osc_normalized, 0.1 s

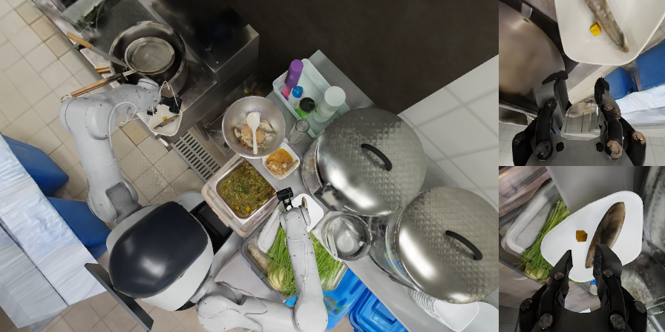R 428 -273 69, 21 -8 -97, 89 -40 22, 30. L 316 534 104, -3 24 -97, -84 -53 -10, 35. Camera 297 -85 1348, 10 9 -99, 70 -72 1

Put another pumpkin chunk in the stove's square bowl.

[0.002, 0.001, 0.035, 0.000, 0.000, 0.000, 0.49, 0.000, 0.000, 0.000, 0.000, 0.000, 0.000, 0.42]
